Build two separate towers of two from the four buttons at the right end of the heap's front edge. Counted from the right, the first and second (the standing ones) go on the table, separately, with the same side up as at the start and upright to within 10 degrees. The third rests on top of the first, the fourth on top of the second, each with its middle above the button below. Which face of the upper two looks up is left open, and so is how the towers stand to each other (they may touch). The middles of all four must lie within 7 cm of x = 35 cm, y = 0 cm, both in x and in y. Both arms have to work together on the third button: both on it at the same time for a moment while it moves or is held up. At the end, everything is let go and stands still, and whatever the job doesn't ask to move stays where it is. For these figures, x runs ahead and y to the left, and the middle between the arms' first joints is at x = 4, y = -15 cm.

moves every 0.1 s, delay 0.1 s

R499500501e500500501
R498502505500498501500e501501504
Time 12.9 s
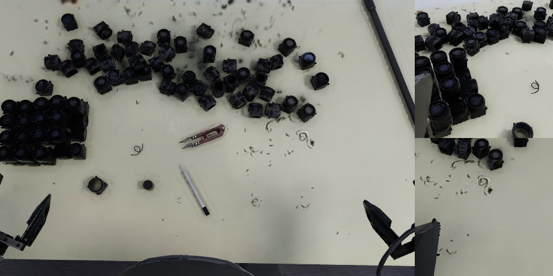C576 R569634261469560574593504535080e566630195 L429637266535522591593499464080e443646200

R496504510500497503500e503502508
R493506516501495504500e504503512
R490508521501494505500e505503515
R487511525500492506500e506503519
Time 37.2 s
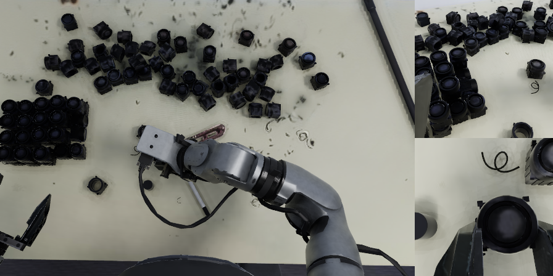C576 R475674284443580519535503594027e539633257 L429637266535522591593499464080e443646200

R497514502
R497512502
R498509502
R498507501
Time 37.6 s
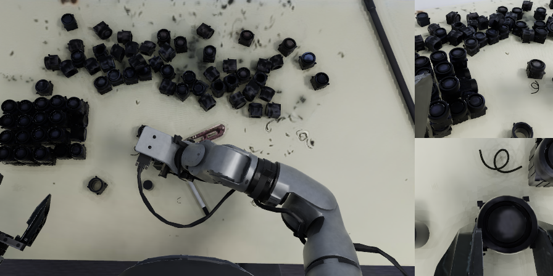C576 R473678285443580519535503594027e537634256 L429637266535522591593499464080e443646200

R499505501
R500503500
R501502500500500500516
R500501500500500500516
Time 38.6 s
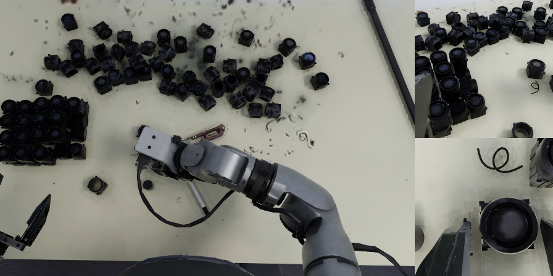C576 R473679285443580519535502594042e537634256 L429637266535522591593499464080e443646200

R503469495
R505458493
R506458491
R506462491
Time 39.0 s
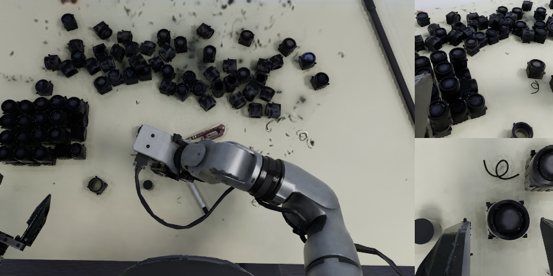C576 R474669283443580520535502593042e538633257 L429637266535522591593499464080e443646200

R505477495
R502488497
R501496499
R501497501
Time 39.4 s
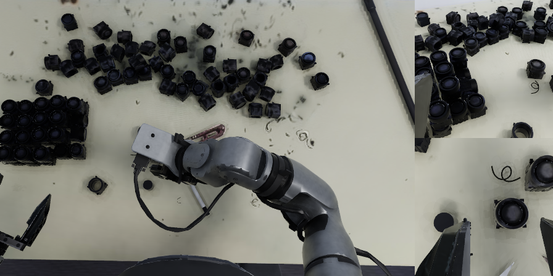C576 R475662281443580519535503594042e537632258 L429637266535522591593499464080e443646200

R500497500
R500498500
hold
hold
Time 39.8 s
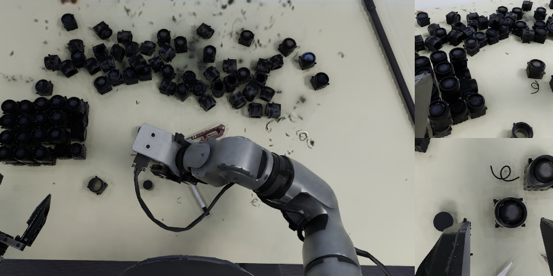C576 R475662281443580519535503594042e538632258 L429637266535522591593499464080e443646200

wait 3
R501500501e501499500
R502503505499501501500e504498501
R504506510497502501500e507496502
R508511517496504502500e510494503
R513513524495505502500e513493503
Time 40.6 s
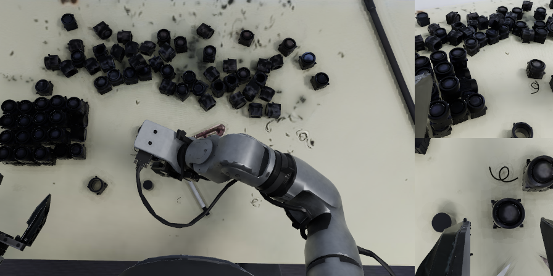C576 R476662282442579518535505593042e539631258 L429637266535522591593499464080e443646200

R518514530496505503500e516491503
R523513535498504504500e517489503
R532512539500503503500e520487502
R539510540502501502500e520486502
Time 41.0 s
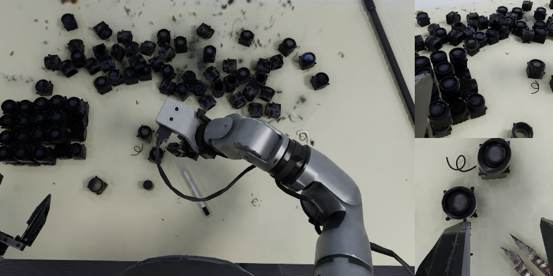C576 R484667293440578517541512590042e545627259 L429637266535522591593499464080e443646200

R548508539504499501500e520485501
R556506535505497499500e521484499
R562503529505495496500e520484499
R565500521504492493500e518484498
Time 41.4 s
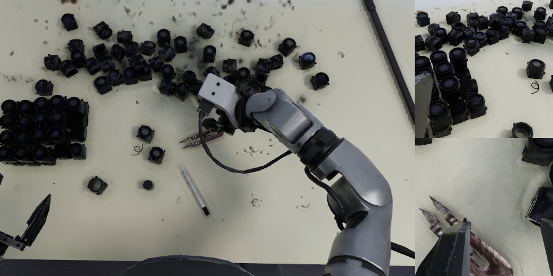C576 R501669305439577519540509591042e553622259 L429637266535522591593499464080e443646200

R567499514503491491500e516484497
R567498507501491490500e515485496
R562497501500492489500e513487496
R555497497499494490500e511489496
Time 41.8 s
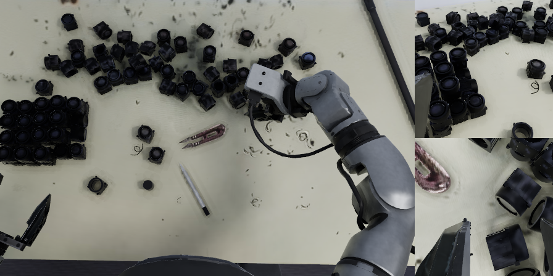C576 R523669309444582515531504595042e559617258 L429637266535522591593499464080e443646200

R544497496499495491500e509491496
R530498497499497494500e505494498
R518499499499499496500e503497499
R511499501
